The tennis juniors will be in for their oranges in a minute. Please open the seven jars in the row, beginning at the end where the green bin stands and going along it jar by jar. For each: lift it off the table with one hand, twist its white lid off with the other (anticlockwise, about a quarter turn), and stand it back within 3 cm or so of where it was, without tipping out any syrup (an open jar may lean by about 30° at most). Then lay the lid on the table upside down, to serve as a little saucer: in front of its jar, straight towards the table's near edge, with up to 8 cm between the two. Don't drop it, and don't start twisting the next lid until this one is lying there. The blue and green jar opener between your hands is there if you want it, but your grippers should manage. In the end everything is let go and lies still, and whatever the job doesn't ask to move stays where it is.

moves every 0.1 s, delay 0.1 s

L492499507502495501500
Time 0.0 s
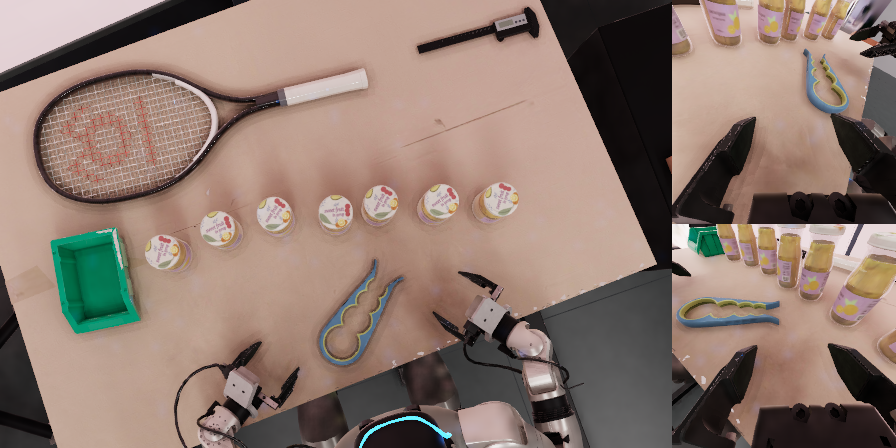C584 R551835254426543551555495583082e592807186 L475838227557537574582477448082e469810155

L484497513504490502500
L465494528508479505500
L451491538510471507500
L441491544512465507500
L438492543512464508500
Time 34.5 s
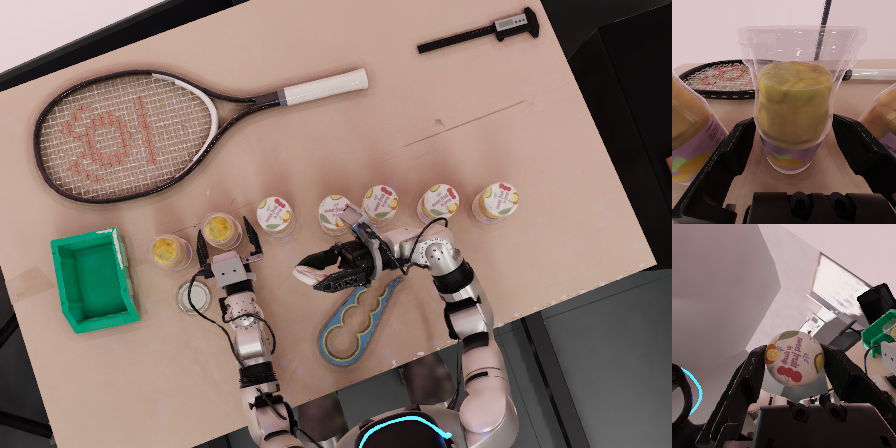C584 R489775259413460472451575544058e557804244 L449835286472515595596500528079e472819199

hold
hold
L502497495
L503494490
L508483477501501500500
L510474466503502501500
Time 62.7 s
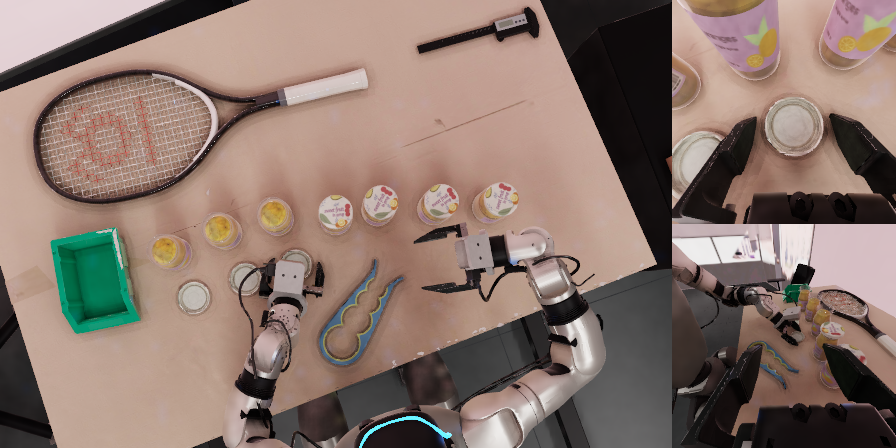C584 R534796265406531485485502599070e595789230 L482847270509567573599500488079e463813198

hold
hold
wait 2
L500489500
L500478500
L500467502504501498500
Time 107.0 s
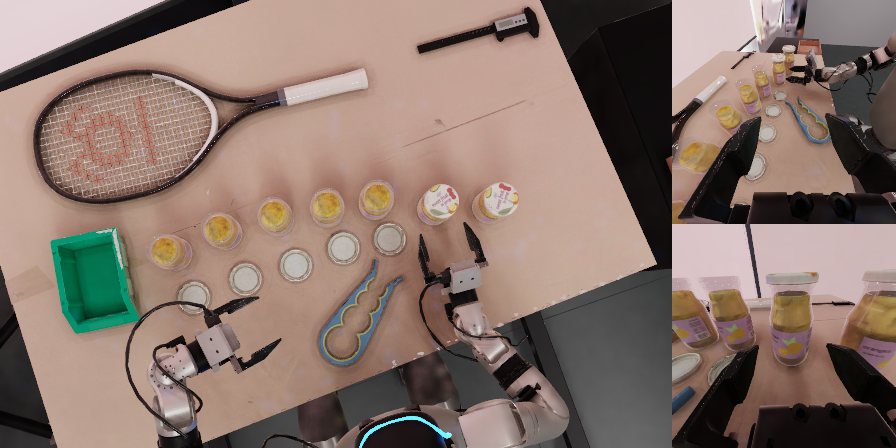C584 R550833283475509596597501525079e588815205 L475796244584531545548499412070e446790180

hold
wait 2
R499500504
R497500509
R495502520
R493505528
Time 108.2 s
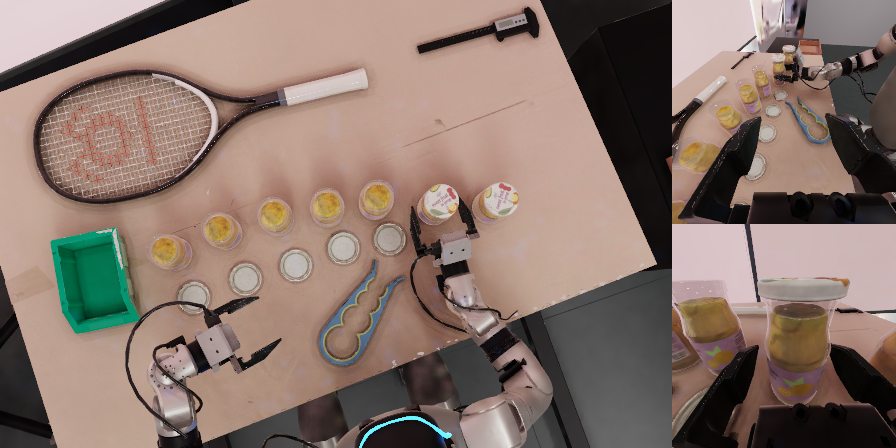C584 R546833296474508596597499526079e582817215 L475796244584531545548499412070e446789180

R500503503499500500465 Le499493498
R500502501499500501478
R500501501499500501484
R500492500499500501484 L506502503499504501500
R500484499499500501484 L513504506499507502500
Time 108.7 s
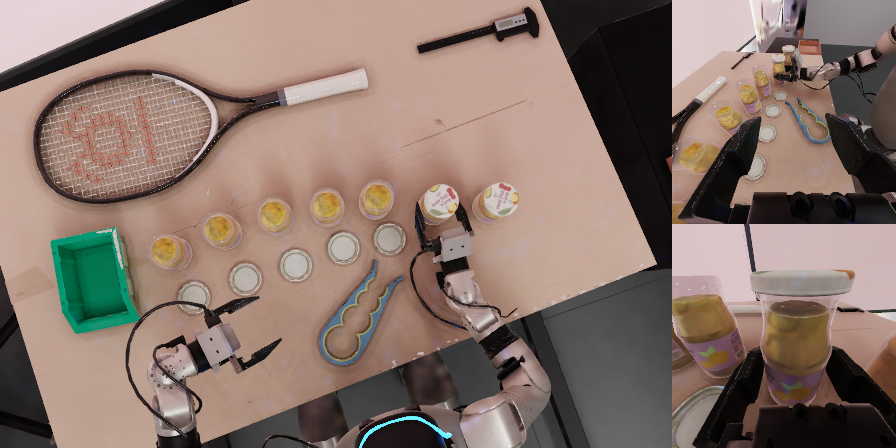C584 R546833297474509596597499526060e583817215 L475795244584531545547500412070e447789183

R498473492500497501490 L529511513497515505500
R495463487502494502490 L542518518496521507500
R482463478503481503490 L544520519495522508500
R471469472503470504490 L538522516494520509500
R460480467502460504490 L524519510494513508500
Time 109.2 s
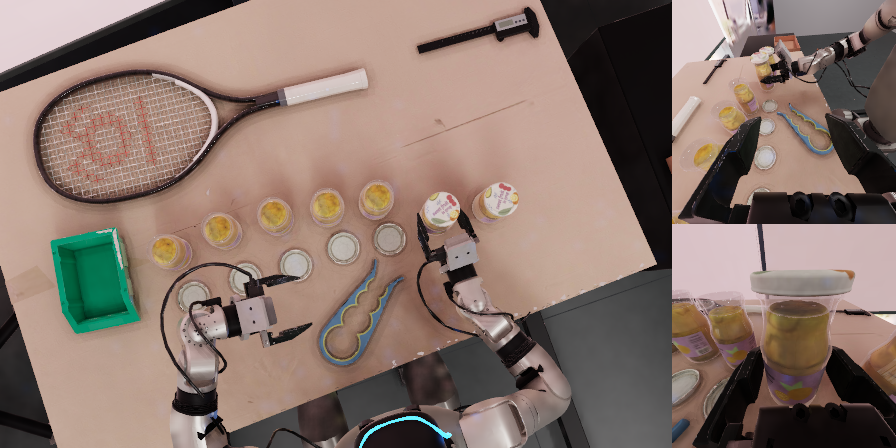C584 R543826289457514589590498544060e590812214 L492798252591537518519502402070e449791198

R455484465503456505490 L514514507496508506500
R452488463503454506490 L505508503497503504500
R453494463502454505490 L502504501e499491502
R454494462501454504490 Le497490499
R456495461501454503490
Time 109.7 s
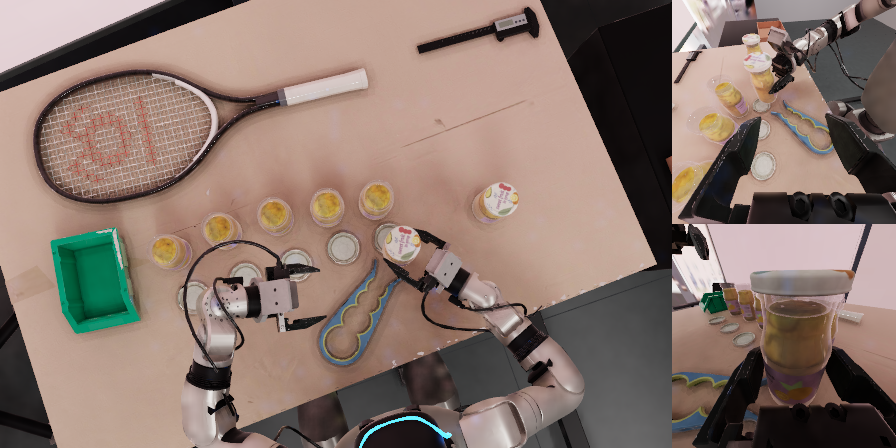C584 R523825273409512540541501591060e590808219 L495802254590543511513498401070e451790205

R457495460500455503490 L503499500
R458498460500455503490 L501498501
R464497465501461502490
R473500472500468501490
R480498479500476501490 Le498493498
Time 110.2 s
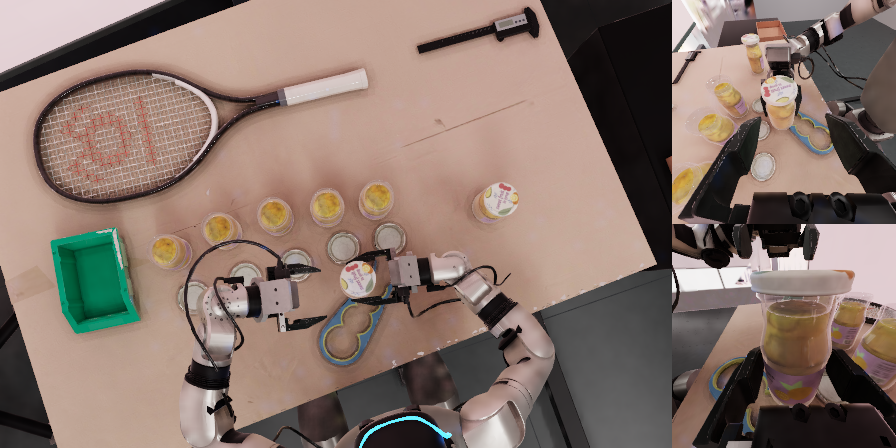C584 R506824258402510482483503598060e581810231 L496802254590542510512498401070e451789205

R483497484500480502490 Le497492498
R490496492501489502490
R495495498501495502490 L501502499
R498494501501499502490
R497492502501499503490
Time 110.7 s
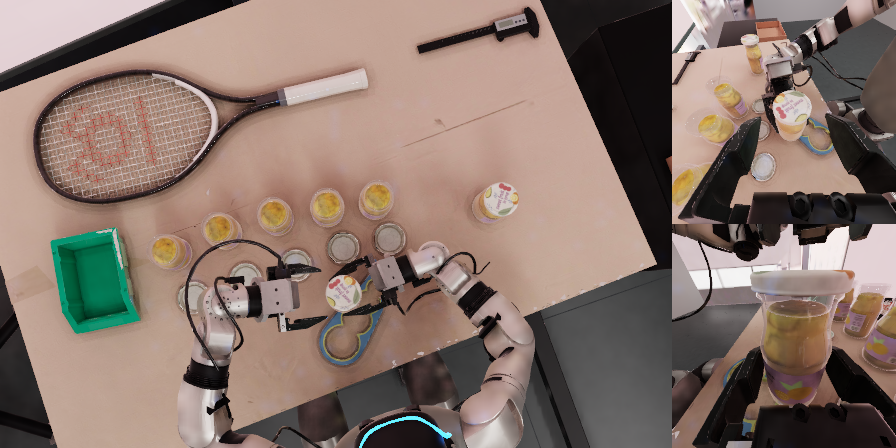C584 R501826252408510462462505592060e573810235 L496802254590542510512498401070e450787205

R497491502502500503490
R497491502502500503490
R497492501501500503490
R498494501
R498495501
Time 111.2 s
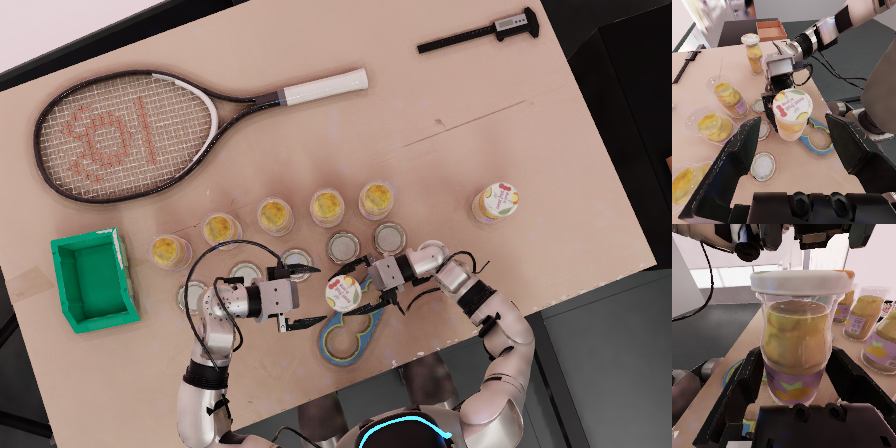C584 R501825252408510461462503592060e573810236 L496802254590542510512498401070e450787204

R499497501
hold
hold
hold
L503502501
L507504501
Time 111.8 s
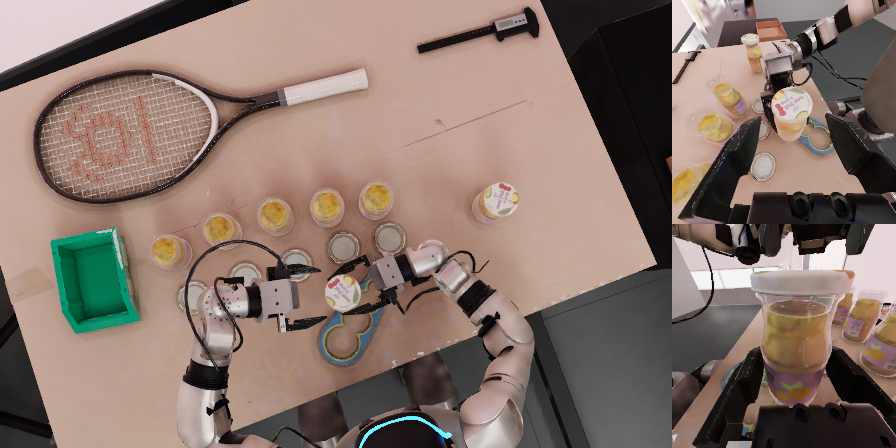C584 R501824252408508462462503592060e573810236 L496802254590542510512498401070e451788205

L516510501
L523515501
L524516501
L521515502
L515512501
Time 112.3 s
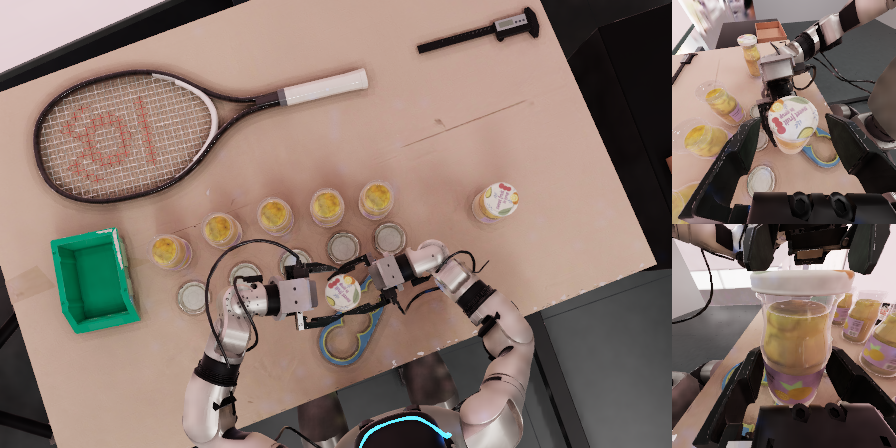C584 R501824252408508462462503592060e573810236 L504806254590542510512499401070e452790206

L512509501
L505506500499500500473
L502504500499500500473
L500503500500500500485
L500503500500500500486
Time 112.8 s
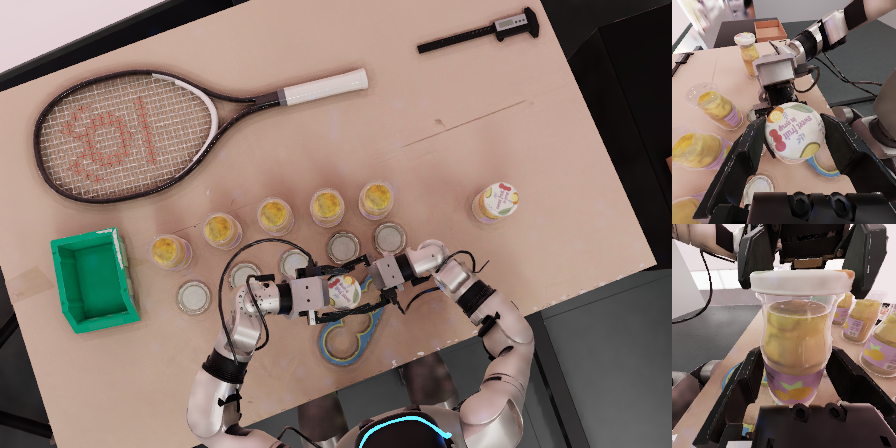C584 R501824252408508462462503592060e573810236 L507808255590542510512499401058e453791207

R500500501500505500490 L500503500500496500486
R500500501500510500490 L500502500499492500486
R499500504501521500490 L499502502499482501490
R498498506501529501490 L499501504500476501490
R499498507502535500490 L498500503500472500490
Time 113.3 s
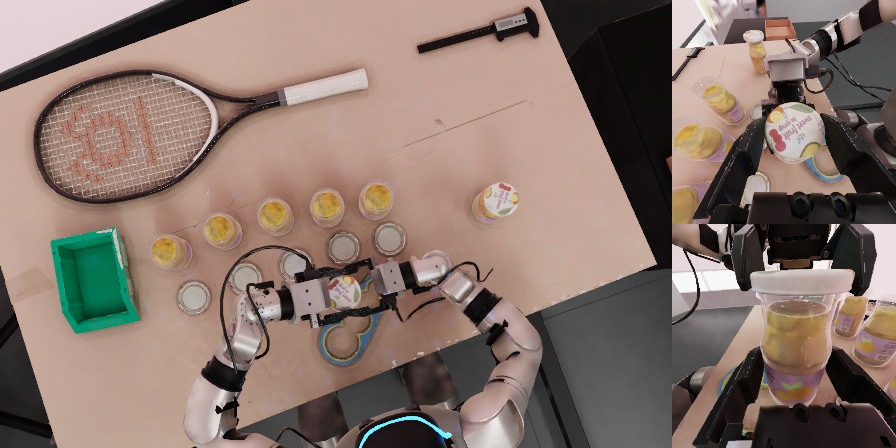C584 R501825253402508481481504598060e578812230 L507809255587542525528498404058e451792203

R499497508502537500490 L498499503500471500490
R500496508503536500490 L499498502500471500490
R501496507503535500490 L499498501500473501490
R501497505503529499490 L499497500500478500490
R501499504503524499490 L499498499499483500490
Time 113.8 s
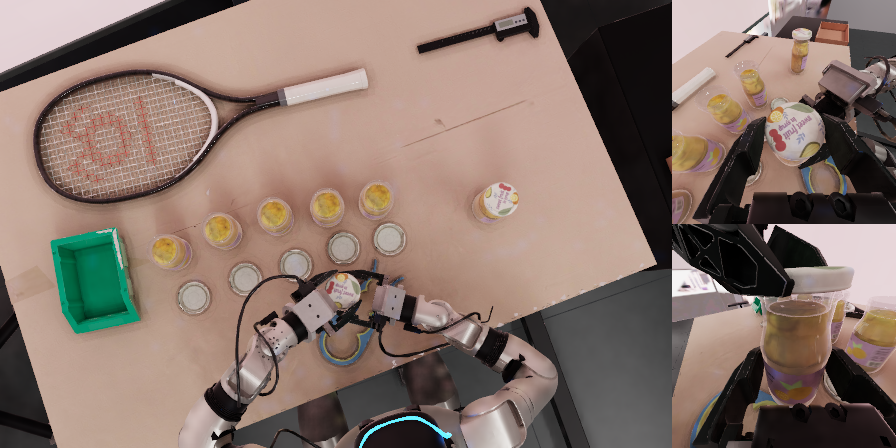C584 R500824256406509533533504594060e583815219 L506807258568541561566500425058e449793198

R501500501502515499490 L500496497498490500490
R502501500502508499490 L501492496498495500490
R502503499502504498490 L502492496
R502505499501503498490 L503492497
R503507500500502498490 L503494497
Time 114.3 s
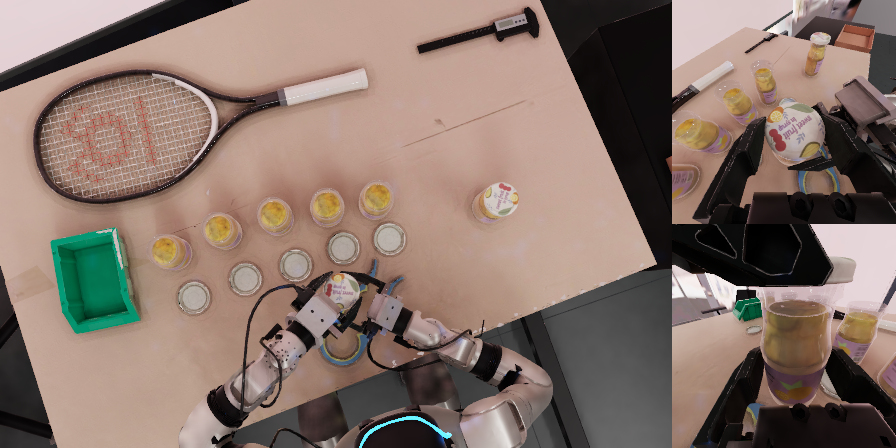C584 R500822256410508544544503590060e582817215 L506805258561543567574500433058e450793198

R502506498 L502498497
R499500495
R499498497
R499499497
R499498498
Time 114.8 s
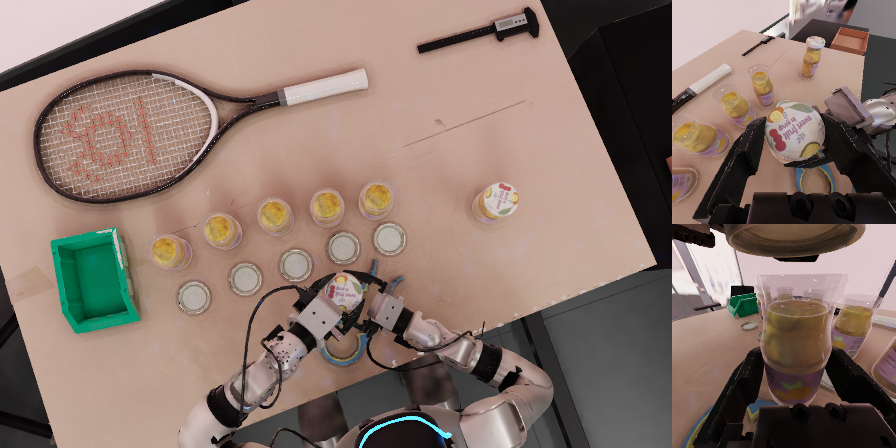C584 R501824257412510546546502589060e582817215 L507804257562542566573499431058e449793198

R499499498
R500499499
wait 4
R508500507500505500490 L501491501498501497490
R517500514500510500490 L502482502497502494490
R535500530501520500490 L506468506490507480490
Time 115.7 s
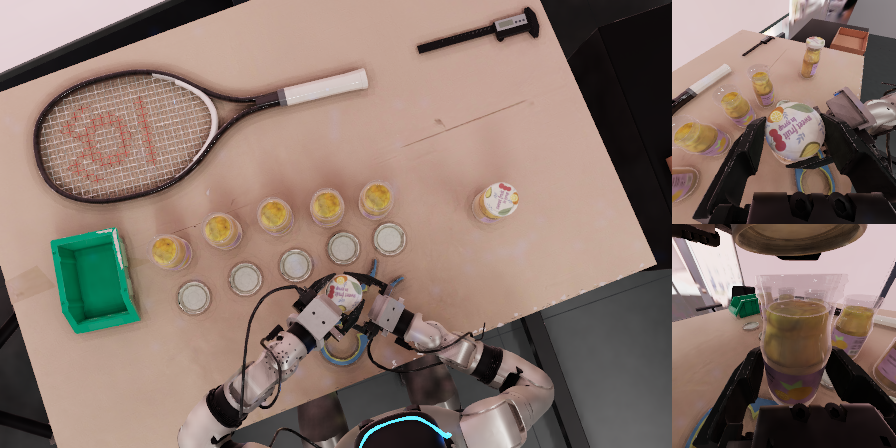C584 R502825257412510547548502588060e583817214 L507802257563542565572498431058e450792199

R548499541501527500490 L509460509484511467490
R557499548501531501490 L511461513481515457490
R560498550502533501490 L512466514481516453490
R563497550502534501490 L509467515484515451490
R565498548501535500490 L507465514486514450490e526525522
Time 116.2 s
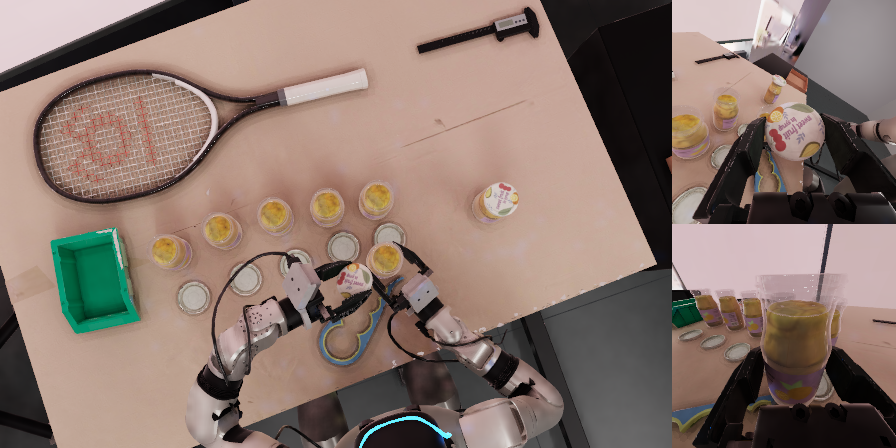C584 R523825273438509578578500562060e586816209 L511788261589514543544448426058e453793206

R561501549501531500490 L505466512489512454490e528524520
R556508549500526500490 L502469510490511460490
R539518544500517500490 L499477507494507473490
R526525539500511500490 L501483504496505480490
R512525524500505499490 L502487500499504489490e514508507
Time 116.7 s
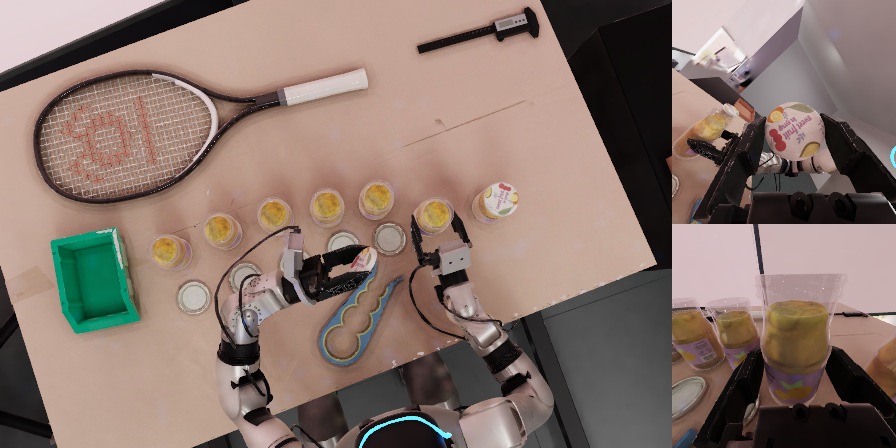C584 R544828292471508595596502529060e583818210 L513777267588466532495425434058e463801214

R509523514500503497490 L502491499500502494490e513507506
R505511506501502498521 L501497499
R503505504500501498521 L500498498
R503506501498501498515 L503498497
R504509500497501497500 L504498497
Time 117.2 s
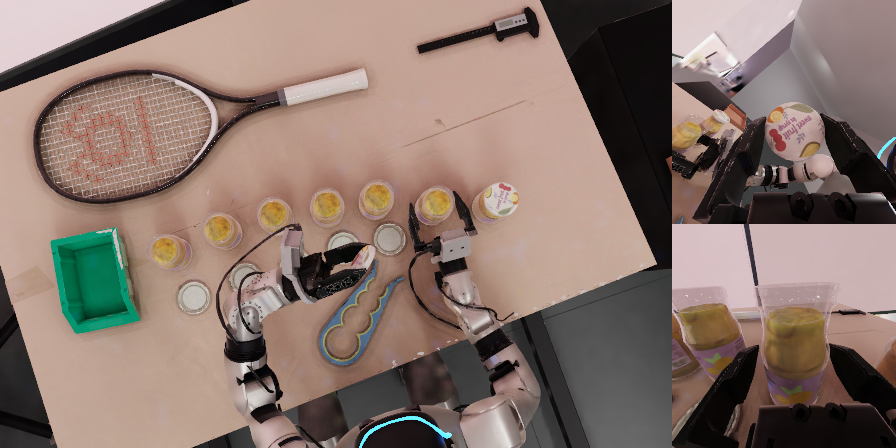C584 R545832297474504596596502526079e578820214 L513775267586460532489425435058e466804215

R504509500497501497500 L504498497
R503509500497501497500 L503498498
R503508500497501497500 L502498498
R503506500498500498500 L502498499
R502503500
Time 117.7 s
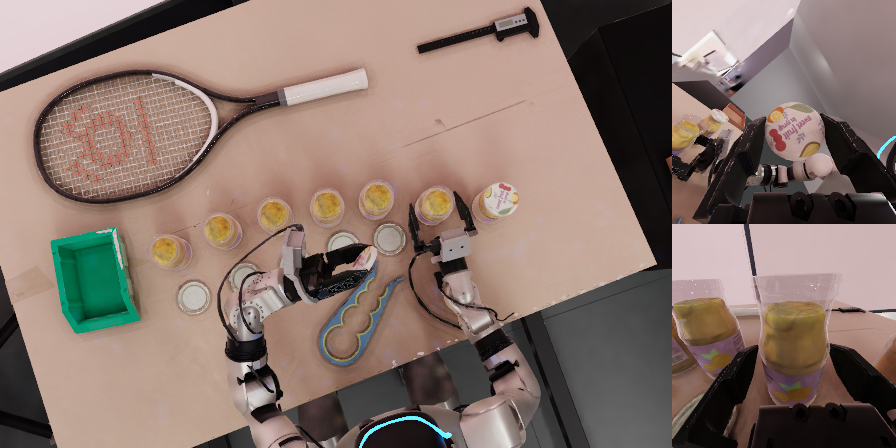C584 R546833297474506596597501526079e579820214 L513774267586459531488425435058e466804215

R501502500
hold
hold
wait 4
R502497492
R504493484
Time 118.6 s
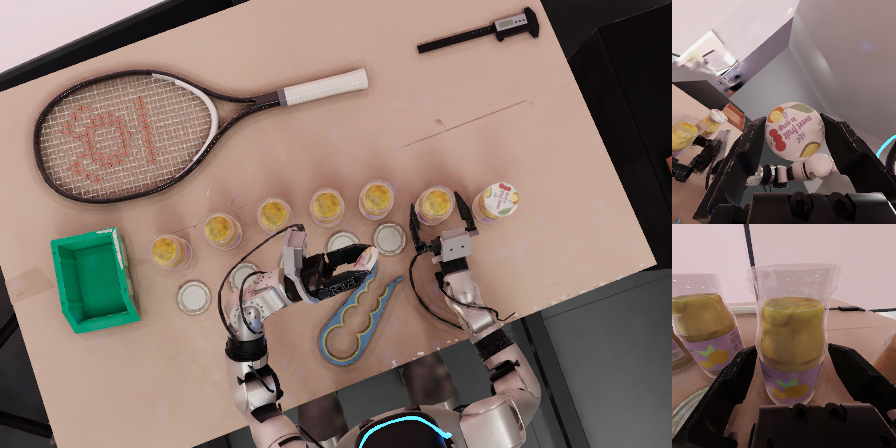C584 R546834296474508596597500526079e580819211 L514774267586459530488425435058e467804215

R507480471502499500500
R509468463505497500500
R506454462514491499500 Le507503503
R500443466523486499500 L500500500499501499490e509504504
R488434470530480497500 L501500503498503496490
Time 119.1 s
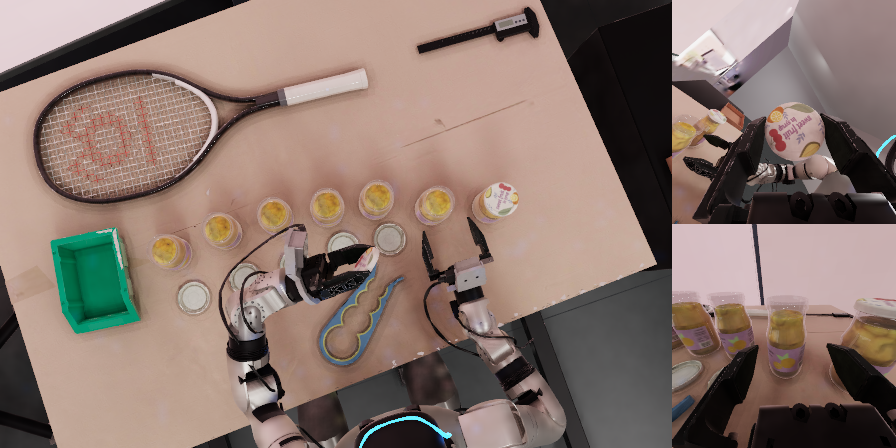C584 R551823282467498594594494533079e589814202 L515773266586458529486426434058e468804216

R478433471533477495500 L503502505495505493490
R469433473533474494491 L510500506492510486490
R468436474532473494491 L515500507489514482490
R468438477530473494495 L517500508487516480490
R470442478528474494500 L517501508487516480490
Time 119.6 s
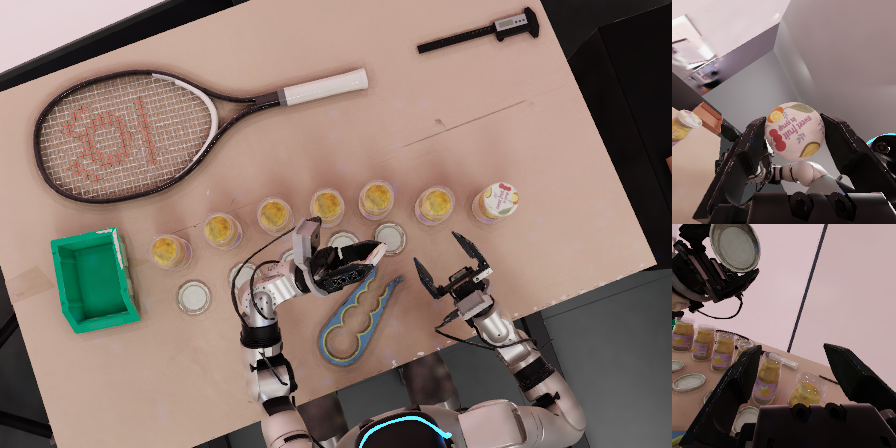C584 R539797272435465568576467556072e594809204 L517772268581446523465425444058e473803220

R478455483522480496500 L515502507488514482490
R486466488516485498500 L515503505488513485490
R492479493509491499500 L510503503491509489490
R495485497506494499500 L508502502494507493490
R499492500502498500500 L505501500497504496490
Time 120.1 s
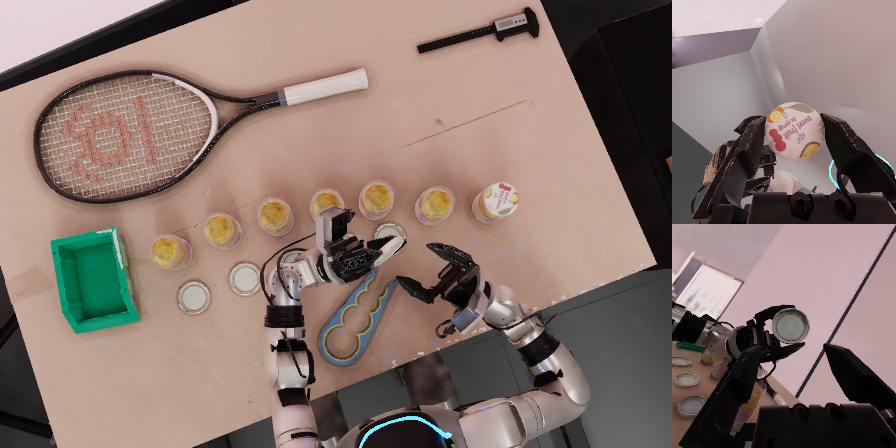C584 R529780265418455534556444561071e594806214 L522772272568430520439430463058e481800224

R501495501 L506502499498503499490
R503498503 L504502498
R503498503 L504501498
R503498503 L504501498
R503498503 L504501498
R502499502 L503501498
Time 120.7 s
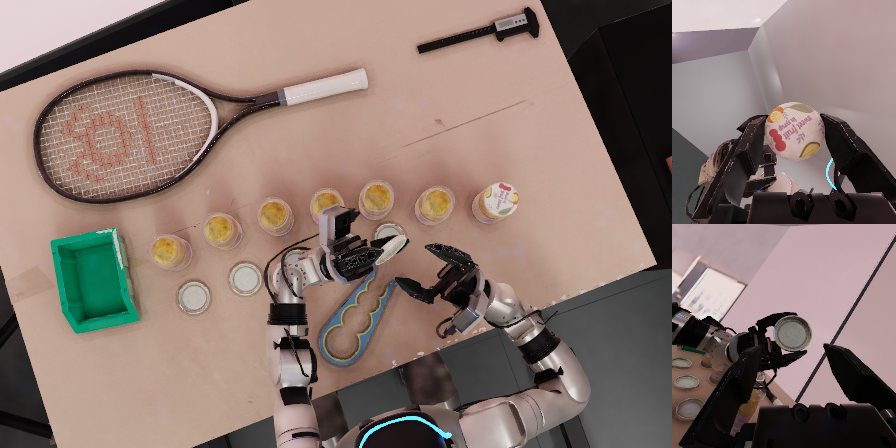C584 R530778265417454533556444561071e594806215 L523772272568429520437430465058e482800225

L502501499
hold
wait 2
R494497502
R488494504
R479489507
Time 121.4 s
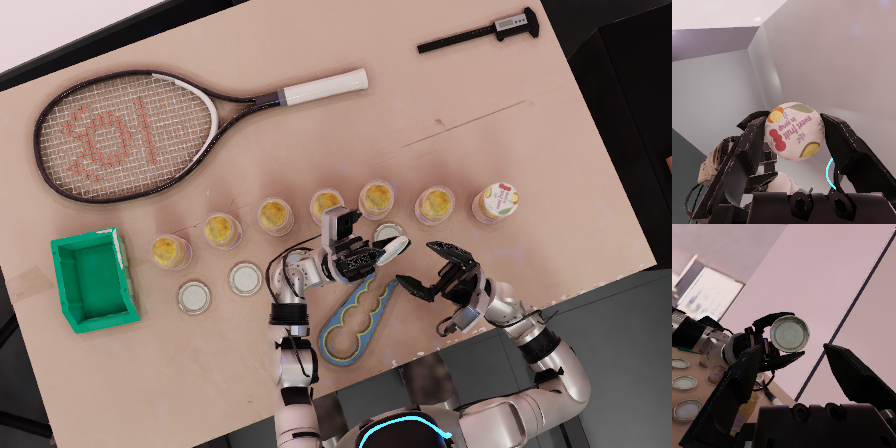C584 R529777266418454534557445561071e594806217 L523772271568429520437430466058e482800225

R473489509
R476492508
R482496506
R490501503499500499473
R495501500500500499473
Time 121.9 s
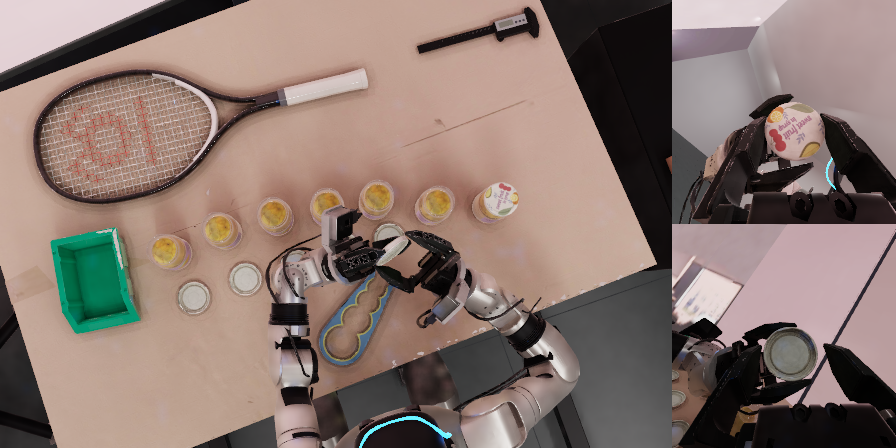C584 R520773269418454534556445562060e590806224 L523772271568429520437430466058e482800225

R498501500501500500484
R499500500501500500486
R499501500501500500486 L500500499500500500514
R499501500501500500486 L500500499500500500513
L499499500500500500510
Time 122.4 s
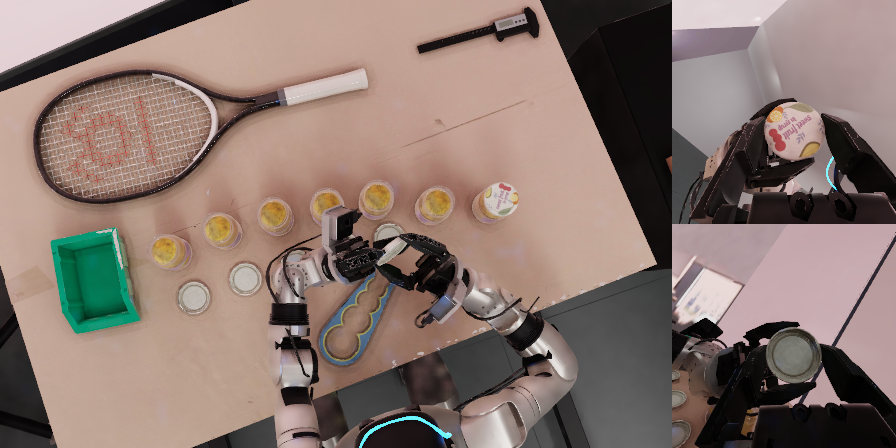C584 R520773269418454534556445562058e590806224 L523772271568430519437430466064e482800225

hold
hold
hold
R502500498 L497502500
R504500497499500500490 L496504499
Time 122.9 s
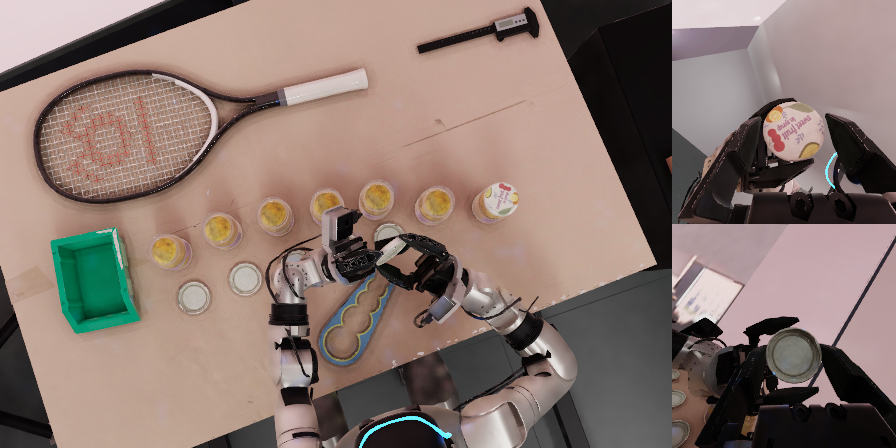C584 R520773269418454534556445561058e590806223 L523772271568429519437430466070e482800225

R512507494493503498490 L486514495502499503500
R519513492489506497490 L477525492503498505500
R527530499476512495490 L467528484511494516500
R530543504468515494490 L467527478517491527500
R532553509462518492490 L464522473525487536500
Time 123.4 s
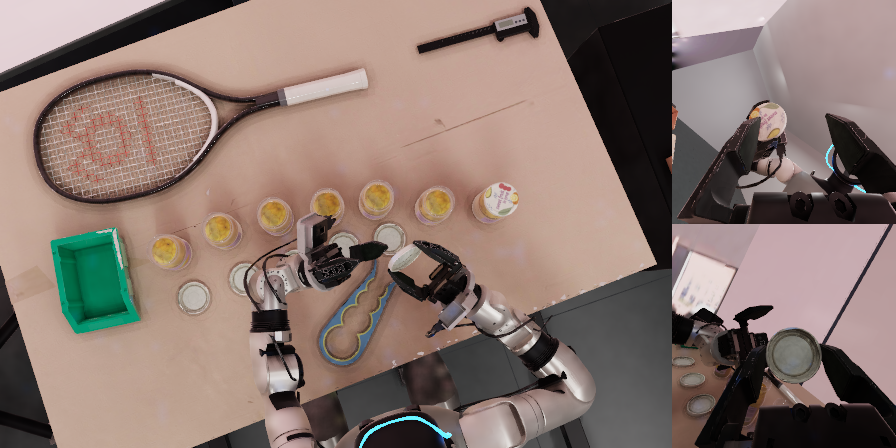C584 R527783268419468550559454566058e596803214 L513780268574436519447426458070e474801221

R533556512460519492490 L467519472528487538500
R532559512459520491490 L464517472530487540500
R533561512459521490490 L463516473530487540500
R532563510459522489490 L461516474530487541500
R532566508459524488490 L462515475530487541500
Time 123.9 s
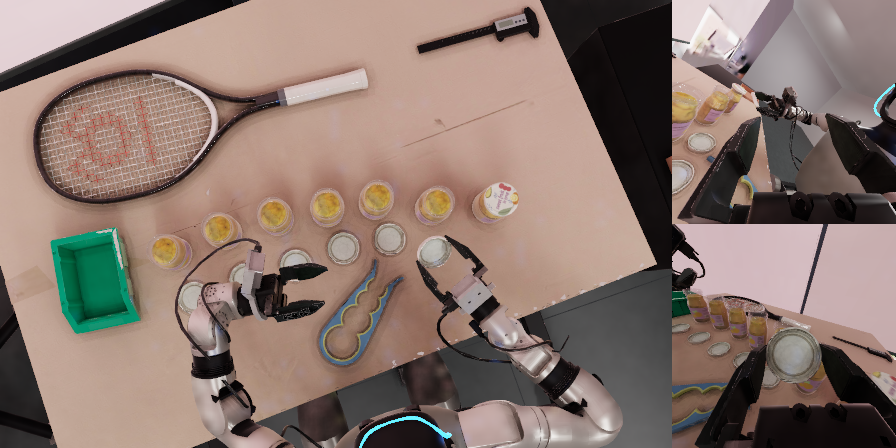C584 R544811273442523578578488561058e602794207 L493789255597486521509439421070e454797203

R530568505460523488490 L459513477530486541500
R529575501460523488490 L460511478531487540500
R524574496469517490490 L467507484526490532500
R516568494478511493490 L474503489521492525500
R511554493487505495490 L481499494516494517500
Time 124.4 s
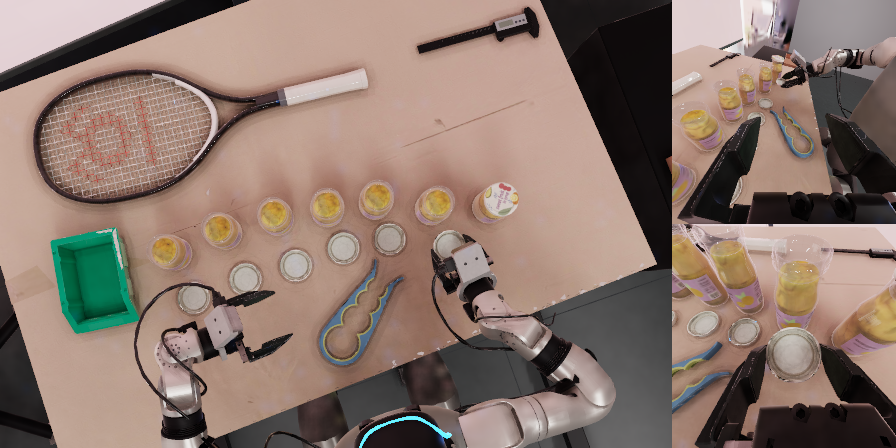C584 R552838275469564570592502539058e600796215 L479796245589525538543484411070e447792186

R508537496495502496490 L484499496512494514500
R505519497498500498522 L489498499507496509500
R503507499500500499522 L492498500504497505500
R502503499500500499516 L494499501502498502500
R502501499 L495499501501498502500
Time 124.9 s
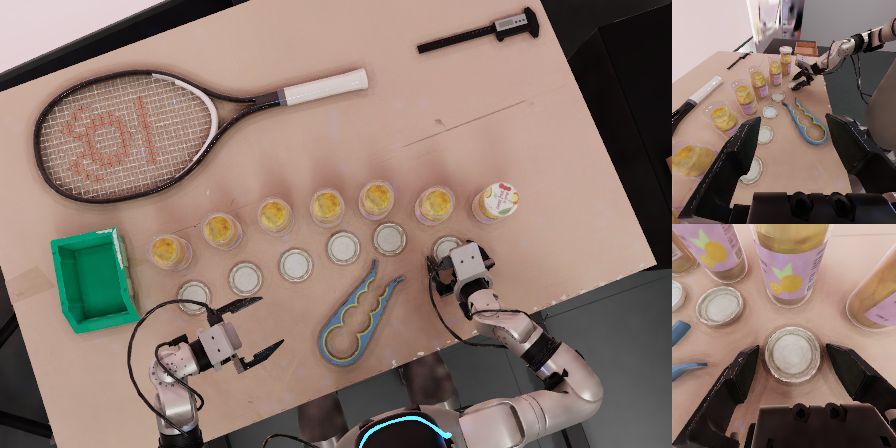C584 R554846275472568568593502537078e598801215 L476796244585530543546497411070e447790181

R502501499 L495500501501498502500
R502501499 L495500501501497502500
R502501499 L495500501
R502501499 L497500501
hold
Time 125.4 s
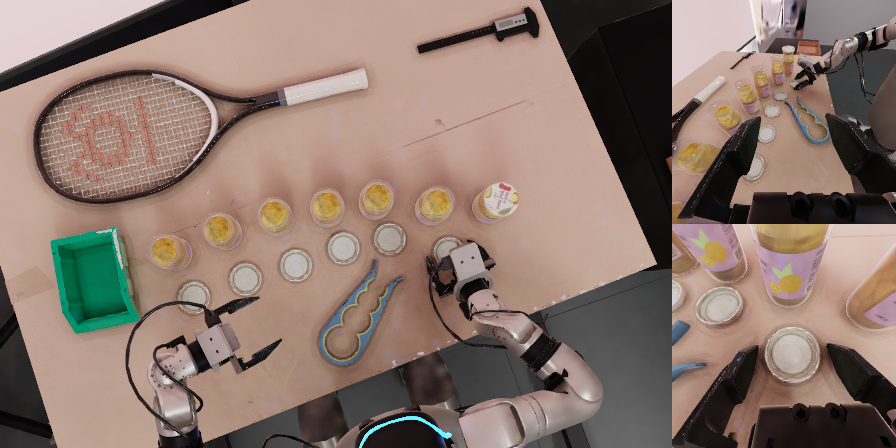C584 R554846275472568568593501537079e598801215 L475796244584530545548499412070e447790181

hold
hold
R500491499
R500481499
R500468499502500502500
R501462500504501503500
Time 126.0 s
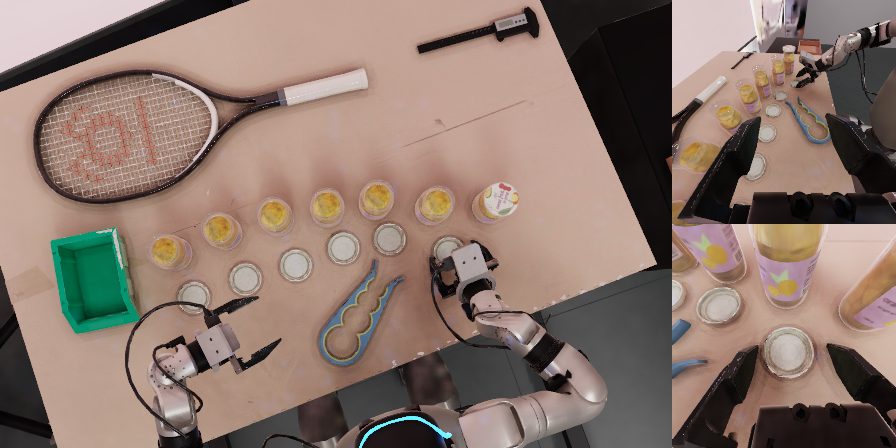C584 R556842274474568568593499537079e599799212 L475796244584531545548499412070e447790181

R511469500513504507500
R518476501521507510500
R528482513532510512500
R532479527541512511500
R533487529538512507500
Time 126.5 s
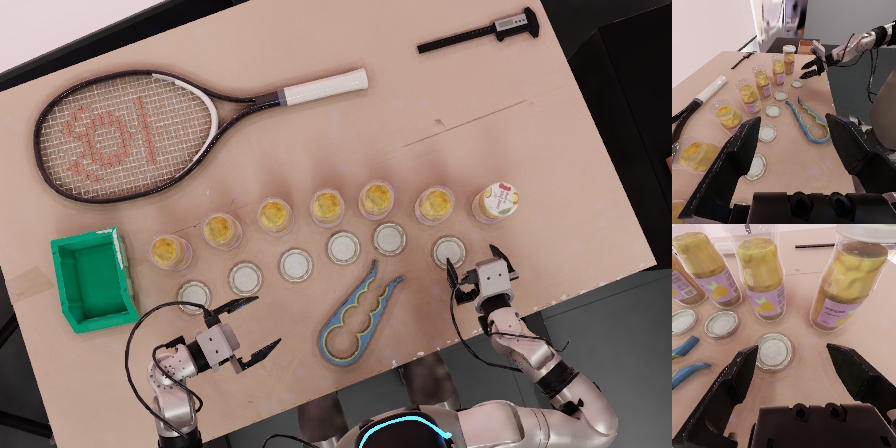C584 R564835274476547585596503526079e600798202 L475796244584531545548499412070e447790181

R530493524532510504500
R518494517523505502500
R512497510515504501500
R504498504507501500500
R500498501504500501500
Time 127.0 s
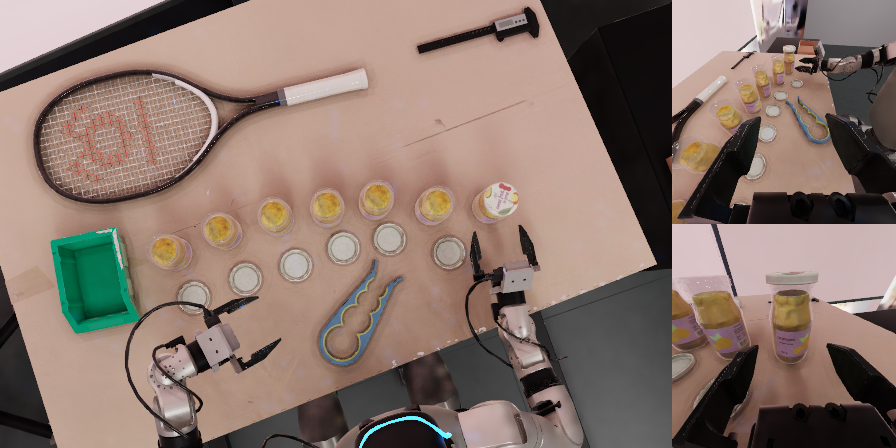C584 R575833283487511599599500513079e592810197 L475796244584531546548499412070e447790181

R498498500
R497498500
R497499500
R497498500
R497499500
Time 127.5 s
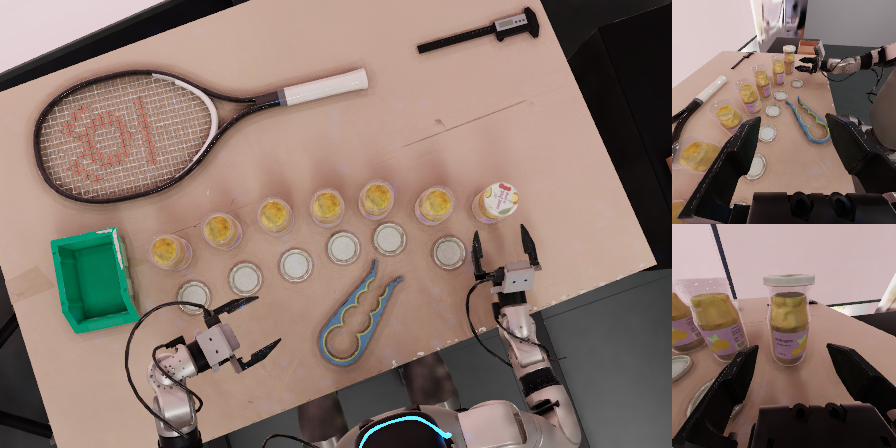C584 R575833283486509599599501514079e592811197 L475796244584531546548499412070e447790181

R498500500
hold
hold
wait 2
R499500505
R498501510
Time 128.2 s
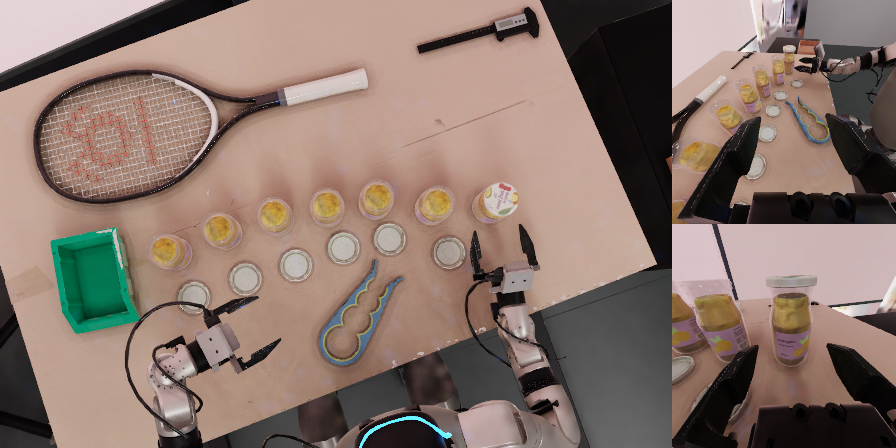C584 R574832284486508599599501514079e591812199 L475796244584531546548499412070e447790181

R497503520
R497505528
R497506529
R499508526497501499500
R501508518497501499500
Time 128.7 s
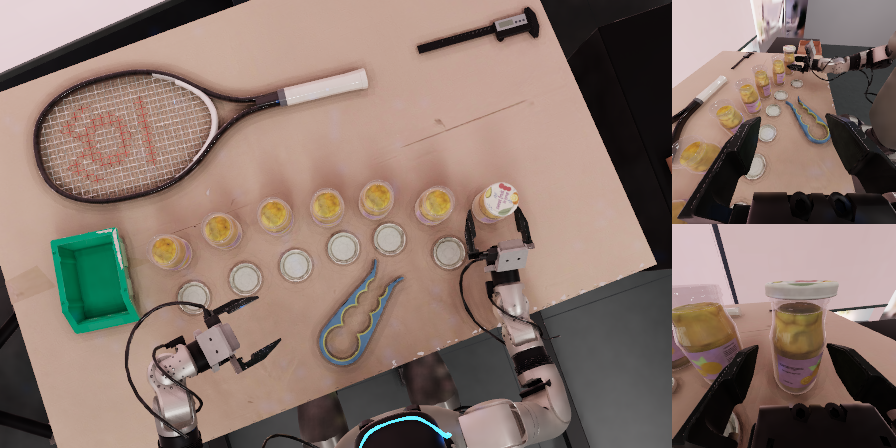C584 R572832294485506599599500515079e589814206 L475796244584531546548499412070e446790181

R501507513 Le499494498
R501504506498501500464 Le499493498
R500502502499500501464
R500501500499500501478
R499501500499500501485
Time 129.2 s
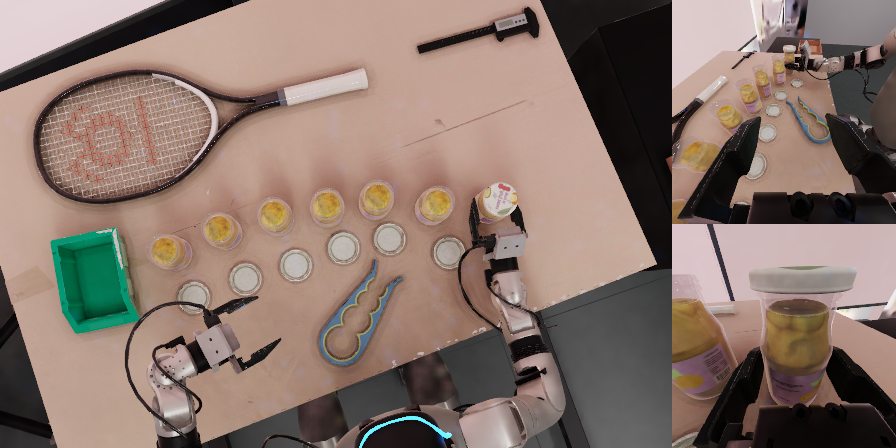C584 R572834298486508599599499514060e588815210 L474796244583531546548499412070e446789181

R500490499499500501485 L509503503499505501500
R500480498499500501484 L517506507499509502500
R495470488500495501490 L535512515498518506500
R491461481503491501490 L547521520495524509500
R473462469505477502490 L545521520495523510500
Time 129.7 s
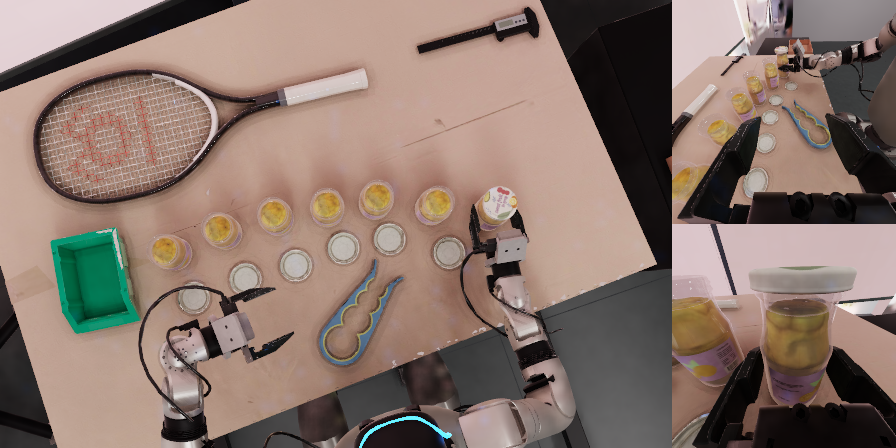C584 R572831292482516597598499519060e592811207 L486796249590533529530503405070e447790190

R456465462507466504490 L536526515493519509500
R442476459506457504490 L519518508495511507500
R436480461506454505490 L511510505498507504500e504493513
R431485464505452504490 L502504501499503503500e499491503
R430491465503451503490 L502500500
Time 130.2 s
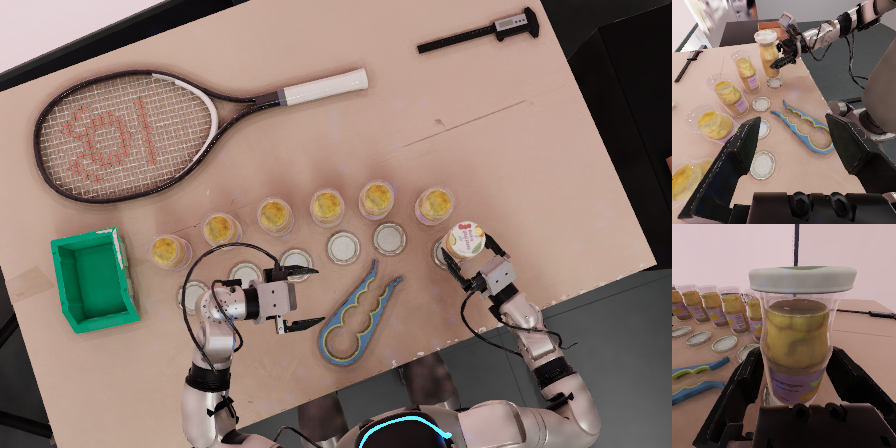C584 R548825275428512568569503572060e596805205 L495803253590542510512498401070e451791204

R432494467503452502490
R433498466502452502490 L501498501
R434501464500453501490 L501497501
R436501465500453500490 L501497501
R445502469500459500490 L501498501e497492499
